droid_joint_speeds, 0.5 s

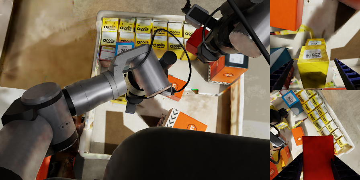R joints -65 -51 53 -96 -68 75 -94, 450 -127 292, 23 24 -94, 85 -51 8, 58. L joints -51 12 -57 -62 36 83 125, 342 67 88, 0 12 -99, -100 4 0, 103. Camera 129 29 1014, 23 3 -97, 11 -99 0

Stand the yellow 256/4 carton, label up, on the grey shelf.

[0.00, 0.00, 0.00, 0.00, 0.00, 0.00, 0.00, 0.83, 0.00, 0.00, 0.00, 0.00, 0.00, 0.00, 0.00, 0.82]
